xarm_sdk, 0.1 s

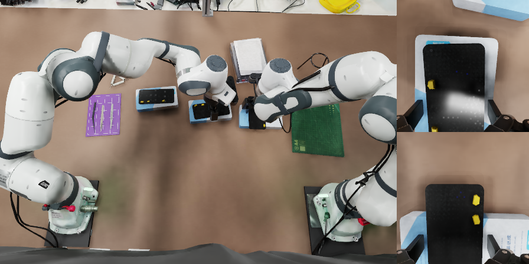R 382 -225 29, -1 1 -100, 0 -100 -1, 88. L 387 -17 27, 0 1 -100, -98 -19 0, 88. Camera -150 25 1118, 36 1 -93, 3 -100 0
right.set_servo_cartesian([381.7, -224.9, 28.5, -179.4, 0.4, -0.1])
right.set_gripper_position(849)
left.set_servo_cartesian([387.4, -17.1, 26.8, -180.0, 0.4, -79.3])
left.set_gripper_position(850)

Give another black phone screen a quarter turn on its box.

right.set_servo_cartesian([380.4, -226.4, 31.4, -179.7, -0.2, 0.7])
left.set_servo_cartesian([387.4, -17.3, 26.9, -179.9, 0.4, -79.3])
left.set_gripper_position(790)
